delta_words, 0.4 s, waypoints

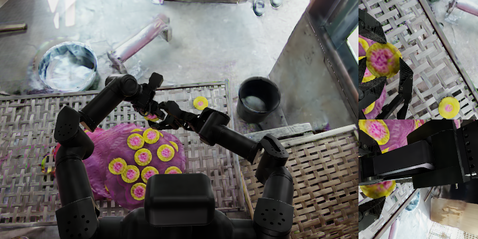R -149 1188 484, -78 50 38, 44 0 90, 72. L -143 1189 481, 5 99 13, 90 1 -44, 72. Camera 1283, -2 93 36, 100 2 0

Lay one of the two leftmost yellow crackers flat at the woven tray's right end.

R up 2 cw 1 close 3 L right 2 up 3 away 1 cw 1 tipright 1 open 17
